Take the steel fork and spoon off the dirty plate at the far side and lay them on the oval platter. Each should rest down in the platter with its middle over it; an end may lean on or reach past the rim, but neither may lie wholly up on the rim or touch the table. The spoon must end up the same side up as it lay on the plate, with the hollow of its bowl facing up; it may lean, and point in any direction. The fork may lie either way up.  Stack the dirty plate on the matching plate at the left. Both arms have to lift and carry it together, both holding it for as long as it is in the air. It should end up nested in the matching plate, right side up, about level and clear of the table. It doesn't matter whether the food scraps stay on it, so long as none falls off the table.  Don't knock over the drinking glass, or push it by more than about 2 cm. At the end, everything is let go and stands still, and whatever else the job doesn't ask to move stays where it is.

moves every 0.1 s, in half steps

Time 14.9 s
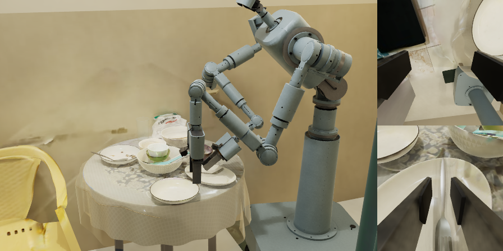C520 R518709685426565483479501598026e526611753 L508674590500600498489502599088e572653595

R498480500
R500478500
R500488500
hold
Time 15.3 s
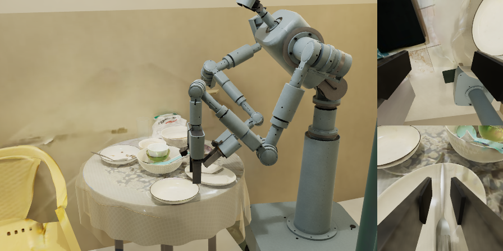C520 R518705685426565483479501598026e525609753 L508674590500600498489502599088e572653595

hold
hold
R487494490500496504500e496488496
R456478467495482511500e485458492
R418458444490466519500e471420489
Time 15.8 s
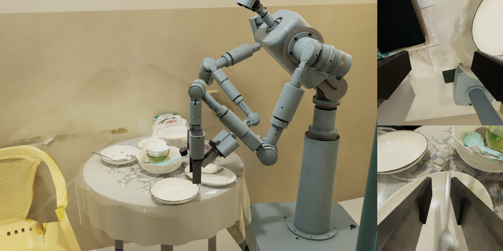C520 R512702680425561474470503595026e523603752 L507674590500600498489502599088e572653595

R394444439491456523500e465390486
R383438450499450526500e470372484
R391442471509452523500e482372486
R398448496518458520500e489380489
